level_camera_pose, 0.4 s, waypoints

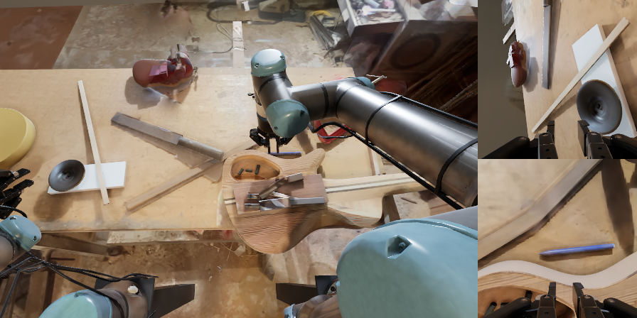R 120 665 369, 17 97 -14, 98 -18 -4, 22. L -555 591 235, 17 57 80, -12 82 -56, 30. Camera 757, 1 90 45, 100 -1 0
R530666342517597486598482496022 L361648309517557580488582444030

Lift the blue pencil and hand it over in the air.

R537669347503599487574489434022
